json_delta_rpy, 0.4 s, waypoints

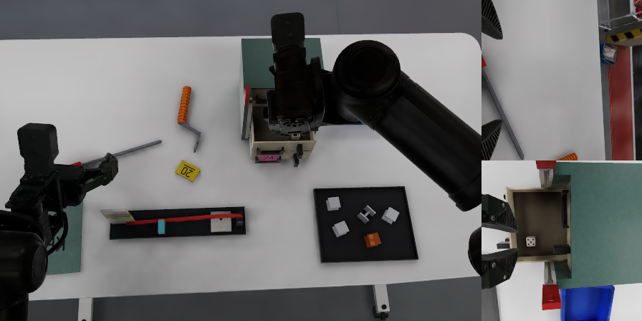R 534 -122 135, 24 -17 -96, 0 -98 18, 22. L 531 282 46, 75 -6 -66, -7 -100 0, 96. Camera 174 11 858, 38 -4 -92, -2 -100 4

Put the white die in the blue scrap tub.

{"right": {"position": {"x": 10.7, "y": -0.6, "z": -2.8}, "rotation": {"roll": -1.9, "pitch": 5.3, "yaw": -1.2}, "grip": 0.24}}
